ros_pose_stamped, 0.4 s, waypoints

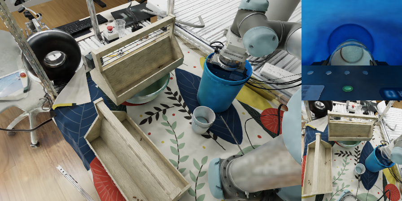R 370 -194 83, 0 0 -100, 90 43 0, 81. Camera 130 399 705, 47 -40 -79, -63 -77 1
pose: {position: {x: 0.3705, y: -0.1940, z: 0.0831}, orientation: {x: 0.535, y: 0.845, z: 0.000, w: 0.002}}
gripper: {position: 0.0805}

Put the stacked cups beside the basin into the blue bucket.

pose: {position: {x: 0.3706, y: -0.1941, z: 0.0776}, orientation: {x: 0.536, y: 0.844, z: 0.001, w: 0.001}}
gripper: {position: 0.0391}
